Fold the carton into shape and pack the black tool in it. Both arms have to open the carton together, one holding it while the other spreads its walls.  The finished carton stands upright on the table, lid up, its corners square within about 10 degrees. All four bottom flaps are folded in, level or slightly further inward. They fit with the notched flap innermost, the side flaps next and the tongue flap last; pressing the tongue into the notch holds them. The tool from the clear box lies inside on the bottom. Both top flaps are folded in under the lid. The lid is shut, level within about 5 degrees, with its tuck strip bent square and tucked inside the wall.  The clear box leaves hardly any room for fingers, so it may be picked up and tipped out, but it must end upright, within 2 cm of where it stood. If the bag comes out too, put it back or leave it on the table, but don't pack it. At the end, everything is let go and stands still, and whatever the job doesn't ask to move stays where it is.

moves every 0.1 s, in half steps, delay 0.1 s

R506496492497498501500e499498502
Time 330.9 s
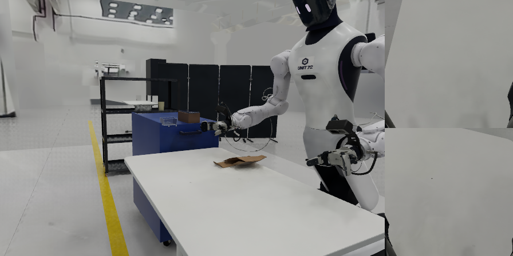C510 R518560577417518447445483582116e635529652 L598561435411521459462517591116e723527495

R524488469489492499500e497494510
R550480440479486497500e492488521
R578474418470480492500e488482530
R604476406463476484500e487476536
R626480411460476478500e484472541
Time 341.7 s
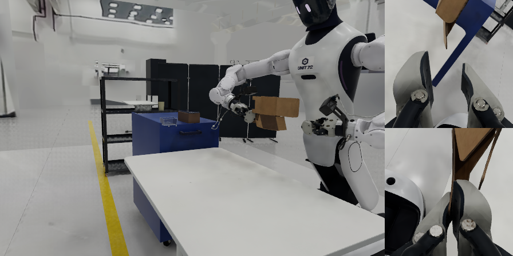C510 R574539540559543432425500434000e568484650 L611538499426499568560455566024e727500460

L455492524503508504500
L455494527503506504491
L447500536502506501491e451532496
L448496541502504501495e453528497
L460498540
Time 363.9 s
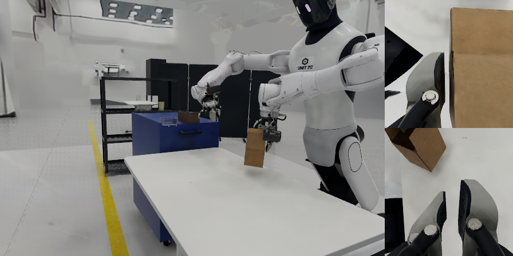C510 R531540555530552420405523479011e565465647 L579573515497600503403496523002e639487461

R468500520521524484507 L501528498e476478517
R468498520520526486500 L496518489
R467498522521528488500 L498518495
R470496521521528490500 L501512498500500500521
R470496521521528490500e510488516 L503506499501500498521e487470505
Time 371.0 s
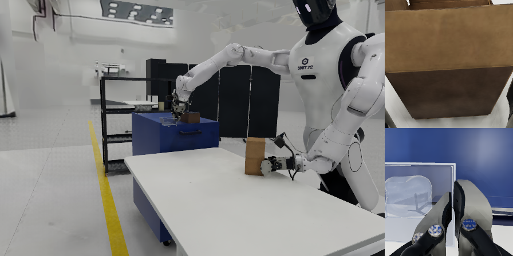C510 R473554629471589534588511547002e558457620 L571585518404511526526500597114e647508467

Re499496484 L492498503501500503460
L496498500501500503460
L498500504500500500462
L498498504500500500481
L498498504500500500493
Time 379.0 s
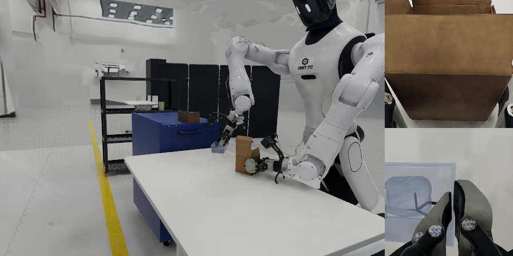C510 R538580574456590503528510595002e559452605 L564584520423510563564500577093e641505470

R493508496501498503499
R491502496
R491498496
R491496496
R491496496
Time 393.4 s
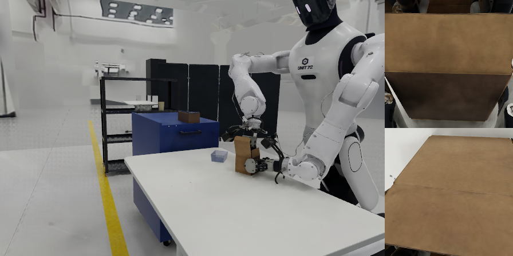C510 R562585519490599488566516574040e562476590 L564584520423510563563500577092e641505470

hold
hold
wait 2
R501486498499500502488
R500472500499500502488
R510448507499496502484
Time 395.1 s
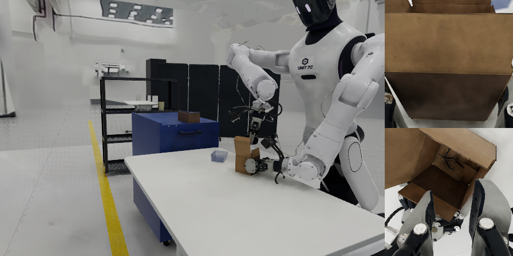C510 R566565525472594482520524595035e560461596 L564584520423510563564500577092e641505470

R509498504504464515500e498500504
R509500504504466515511
R506498505505466516511
R506498505505466516507
R506500505503466517500
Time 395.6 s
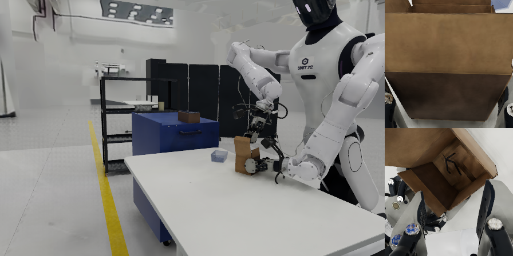C510 R566564525463590475486521597049e560459596 L564584520423510563564500577092e641505470

R508500506505466518507
R508502506505466516507
R507500504505466516512
R504502506505466516509
R504504504505464518517
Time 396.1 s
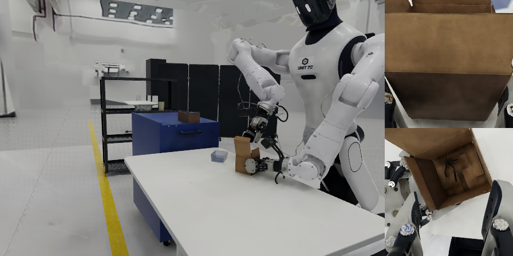C510 R567563525458584465454514588061e561456594 L564584520423510563564500577092e641505470

R504506506505466518513
R504512504505466516530
R501516503505468516524
R495524497504480511525
R490528493503490504513
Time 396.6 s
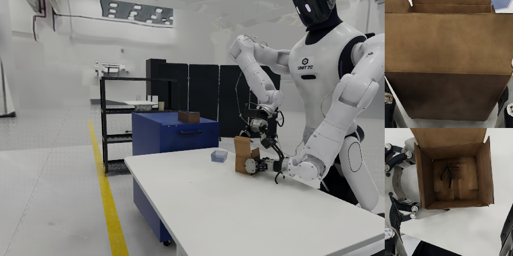C510 R566564524457578455430503572095e563453590 L564584520423510563564500577092e641505470

R491526491502496501507
R492522494
R496520494502498501500
R497518496
R500516496502496501500
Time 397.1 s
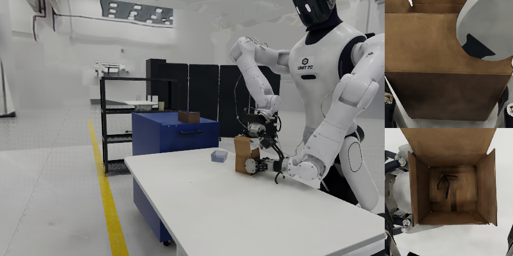C510 R564569522457578454427501568108e564456587 L564584520423510563564500577092e641505470

R497516496
R497516496e498514499
R498512499
R502506501
hold
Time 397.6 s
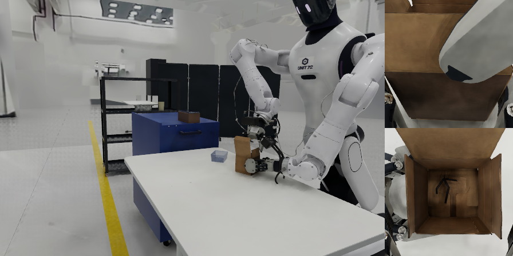C510 R563572521458577453426500567108e564458586 L564584520423510563564500577092e641505470

hold
R502504501
R502504501
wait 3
R499500497500498500476
R496500496500498500476
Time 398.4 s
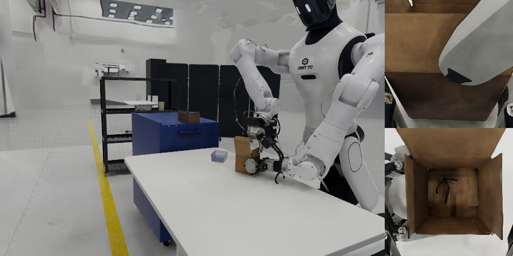C510 R563572521458578453426500567108e564458586 L564584520423510563564500577092e641505470

R493498492500498500461
R491498491499500502473
R492496489499500502460
R493498492499500502473
R496504494500500500475
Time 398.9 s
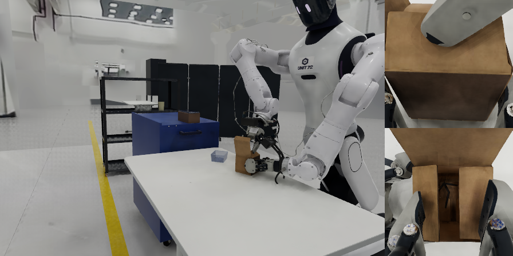C510 R562573519458578453425500567052e564458585 L564584520423510563564500577092e641505470

R499508493498498499487
R501510494498498499493
R499512497
R499508497
R500504500
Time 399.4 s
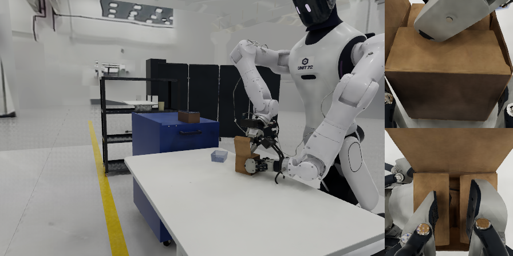C510 R561574518458577452425500566027e564459585 L564584520423510563564500577092e641505470

R514468518499514493505
R527434536496528485505
R521432521493532483500
R510454507493532483500
R503468499493532483500e489504532
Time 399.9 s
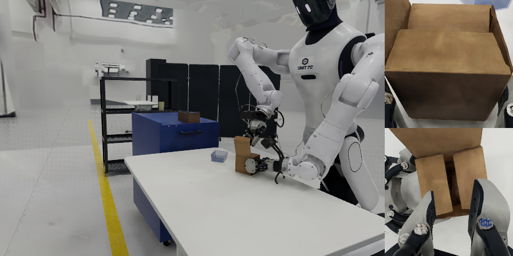C510 R565565523458581460440508579031e562456592 L564584520423510563564500577092e641505470

R501474498494534481500
R501478498494534481507
R498476495493534483507
R497476496493534483500
R497478496493534483500
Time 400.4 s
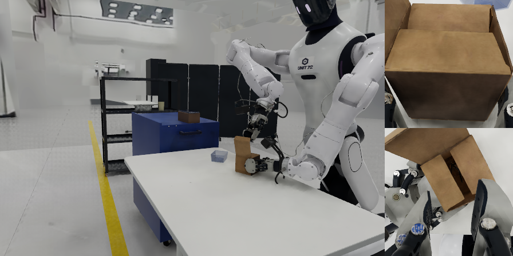C510 R565559523461586469470520593037e560457597 L564584520423510563564500577092e641505470

R496478496493534483500
R495480493495534484500
R490482488495534484508
R489482486493534483508
R485486486493534483505
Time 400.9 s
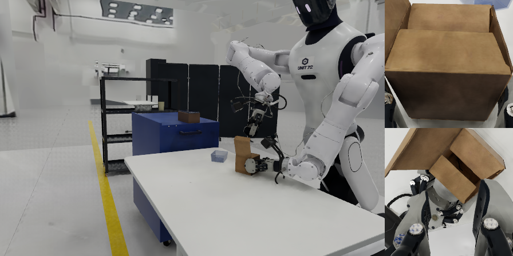C510 R565555522467591476503526596043e559458599 L564584520423510563564500577092e641505470

R481490484493534483500
R478494478495534482500
R475496474495534482500
R474496472495534484500
R473498473495536484500
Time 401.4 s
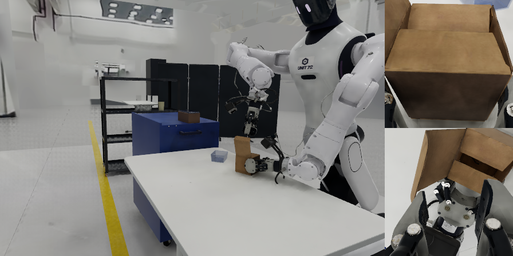C510 R561553518475595481534527590045e559459599 L564584520423510563564500577092e641505470

R474500472495536484500
R476502472495534484500
R483530480495524488500e500542491
R487556487497516492500e503556490
R514556516501508494500
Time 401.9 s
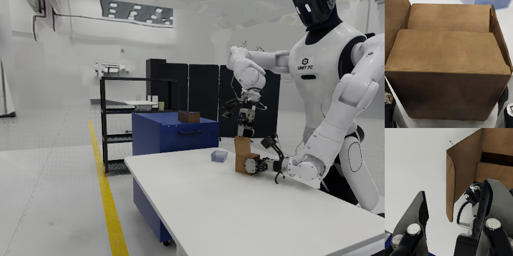C510 R555557512484597482562524574045e560465596 L564584520423510563564500577092e641505470

R531536533
R544520551
R547512559
R535506542
R529518537e496520527
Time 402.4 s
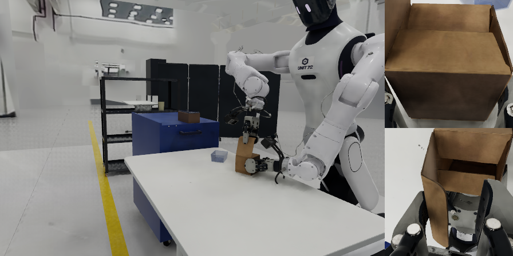C510 R564564520485597482565523573045e558470602 L564584520423510563564500577092e641505470

R533532541e497530530
R531528533
R515518519
R504514511
R504492506500500500495
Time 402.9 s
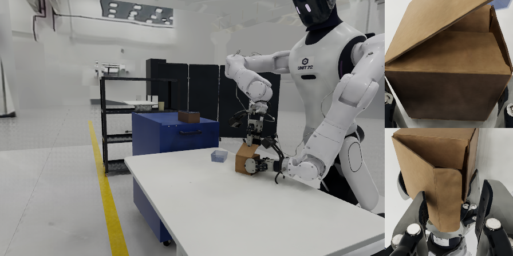C510 R569569527485597482564523573045e558474606 L564584520423510563564500577092e641505470

R500466500500500500495
R502468505499500502478
R511488514499500502480
R518502522500500500467
R515504523500500500476
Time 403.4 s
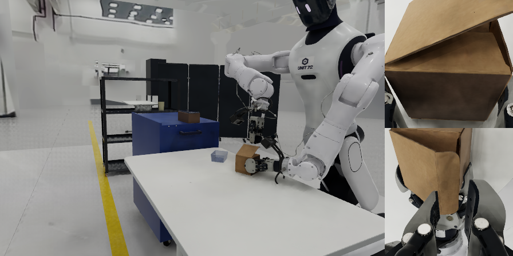C510 R571565529485597482564523573018e558472608 L564584520423510563564500577092e641505470

R511504519502500501489
R505510509
R501514503e501518503
R501518503e501520503
R499516502
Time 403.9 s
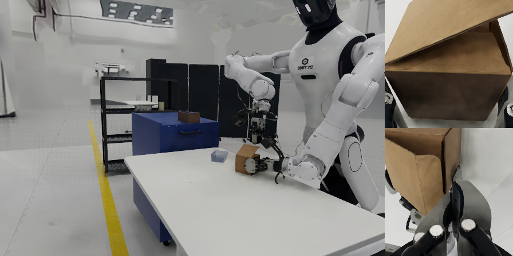C510 R573567531485597482564523573000e557474610 L564584520423510563564500577092e641505470

R497514501
R497512501
R502508501
hold
hold
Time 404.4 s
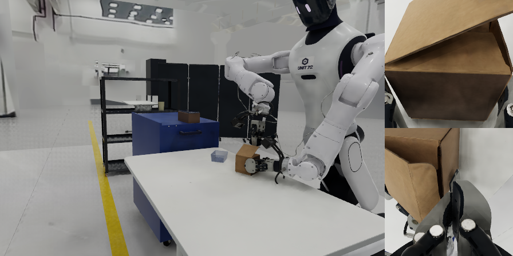C510 R573570531485597482564523573000e558476609 L564584520423510563564500577092e641505470

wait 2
R496504496
R492504489
R490510488
R492514489
R492514489
R491512491
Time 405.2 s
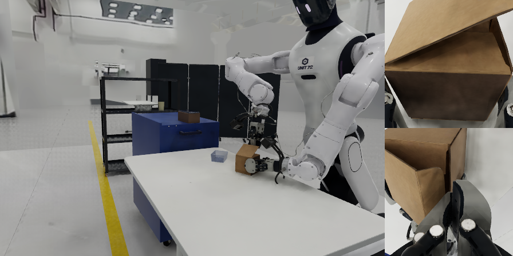C510 R571571529485597482564523573000e558477608 L564584520423510563564500577092e641505470

R493508492
R494504495
R497502496
R497500496
R502498501
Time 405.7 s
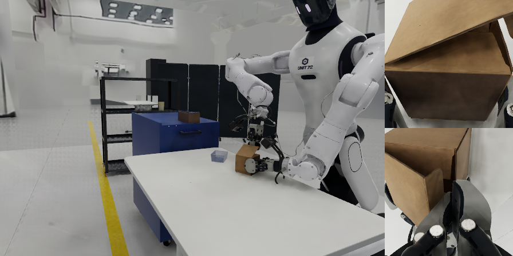C510 R570573528485597483564523573000e558478606 L564584520423510563564500577092e641505470

R504494506
R503478504
R496462500
R493454492
R490454493e496488512
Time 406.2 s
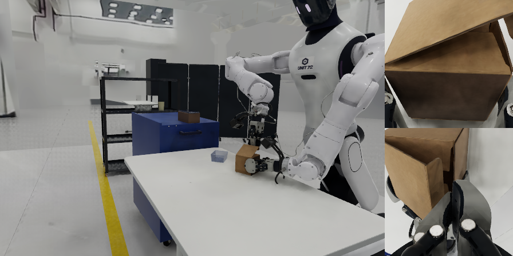C510 R571569528485597483564523573000e558476607 L564584520423510563564500577092e641505470

R480472481e499500502
R476492472
R477502473
R488500483
R494508490
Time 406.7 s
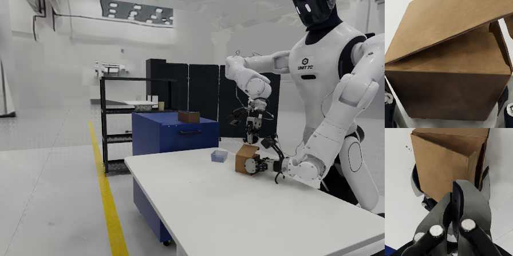C510 R566565524484597483564523573000e558476606 L564584520423510563564500577092e641505470

R496514494
R497516496
R497516496
R499512497
R501510503
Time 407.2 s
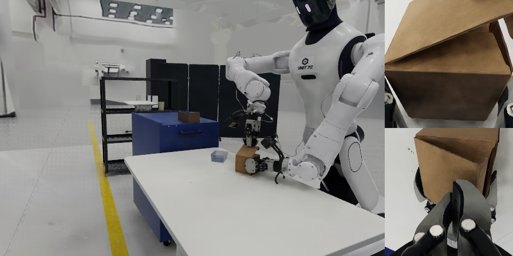C510 R565568522484597482564523573000e559477604 L564584520423510563564500577092e641505470

R504510506
R505510507
R504506504
hold
hold
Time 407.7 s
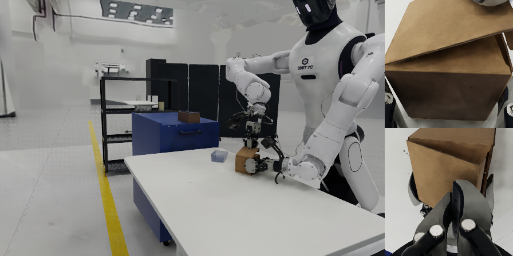C510 R565570523485597483564523573000e559478604 L564584520423510563564500577092e641505470

hold
R501506503
R503512504
R505514507
R505514507
R504516504
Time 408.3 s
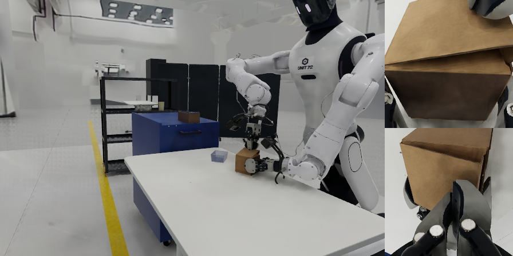C510 R566572523484597482564523573000e559479604 L564584520423510563564500577092e641505470

R503516504
R501516503
R504516502
R502510501
R502504501
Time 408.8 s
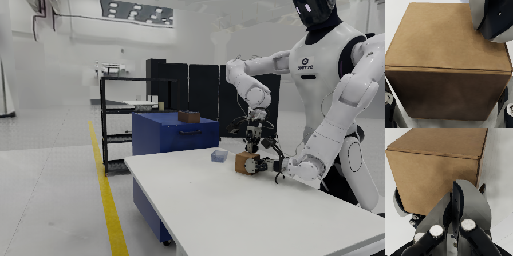C510 R567575524485597482564523573000e559481604 L564584520423510563564500577092e641505470

R496474509500502500514 L500502500500500500523
R491446518500502500507 L500502500500500500523
R487452509499500502505 L500500500500500500518
R482470527504494506500 L497496501
R480478555511488510500e497490538 L497496501
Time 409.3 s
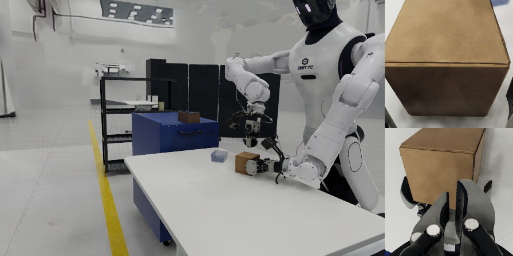C510 R566569526484597483565523572006e558477607 L564585520423511563564500577114e641505470

R479482552511490510500e498494537 L496496500
R482492549511490510510 L511494487
R482500560513486513510 L525494477
R479504561513486513506 L528500471
R481504562513486513500 L532494471
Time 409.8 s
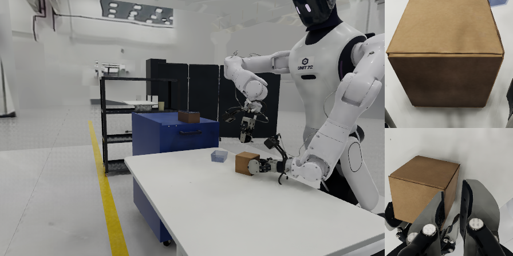C510 R561567541476597491553521582015e557475616 L567584517423510563564501577114e642503468

R478502567514486516500 L536488467
R481504562513488513500 L535488466
R481504562513486513509 L536480464
R476504566515486514509 L541468462e533468452
R480504564514488512506 L537468460e535468452
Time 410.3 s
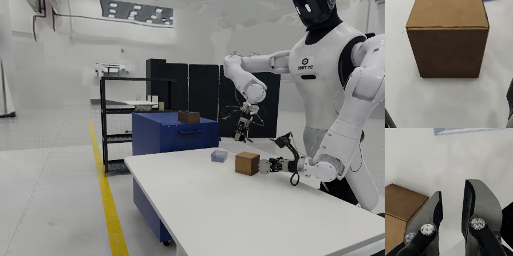C510 R555568557464593499540516590020e558473624 L576580509424510564564501577114e646499461

R474516557511490510500 L516480477
R469526554511490510500 L503492495
R472530553510492507500
R483520534507496504500
R485520522
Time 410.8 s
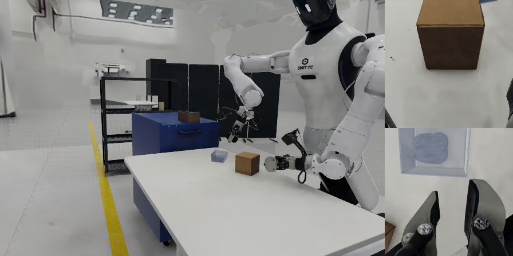C510 R549573570456590503530511595024e559473631 L580577506423510563564500577114e650495456

R480524513
R481526515
R485522513
R488516510
R489514508
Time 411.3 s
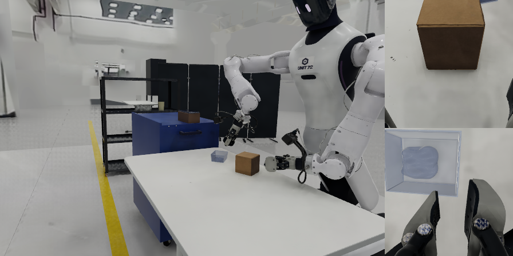C510 R546578573456590504529510595024e559474632 L580577506423510563564501577114e650495456

R489512508
R489512508
R489512508
R490510506
R494506504
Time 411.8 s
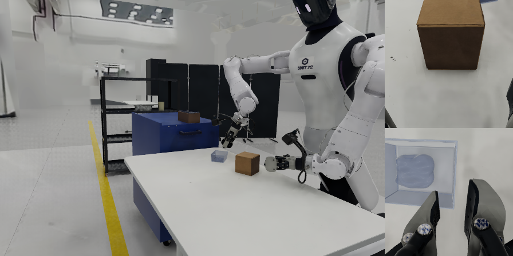C510 R543581574456590504530510595024e559476632 L580577506423510563564501577114e650495455

R496502503
hold
hold
R496514500499506502500
R492524498499510502500
R495526497500508500500
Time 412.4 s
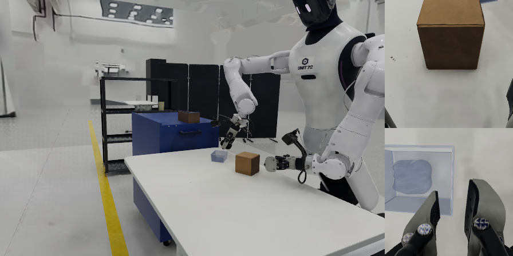C510 R542584575456590505532510594024e559477631 L580577506423510563564501577114e650495455

R493516496
R494514499
R492512498
R494512499
R494512499
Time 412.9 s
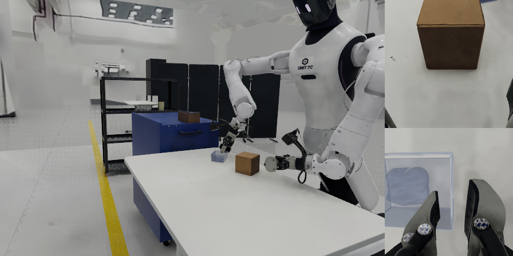C510 R541588575456590506535511593024e559479629 L580577506423510563564501577114e650495455

R493514501
R493512501
R497506501500502500476
R501502498500500500476
R499500497500500500488
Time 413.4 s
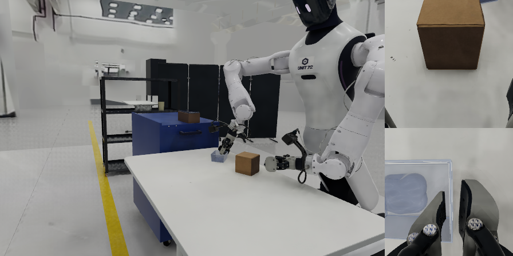C510 R540590575456590506535511593007e559481628 L580577506423510563564501577114e650495455

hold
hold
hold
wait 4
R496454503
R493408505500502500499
